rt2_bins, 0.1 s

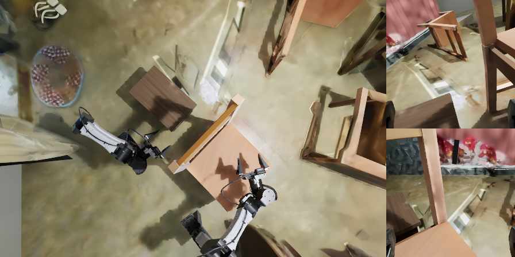R 459 -125 603, 44 89 -10, 90 -45 -1, 98. L 193 214 533, 99 -1 -14, -5 -96 -28, 97. Camera 289 88 1667, 5 6 -100, 77 -63 0

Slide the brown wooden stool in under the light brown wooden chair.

0 128 128 128 128 128 128 1 131 139 129 119 132 139 0
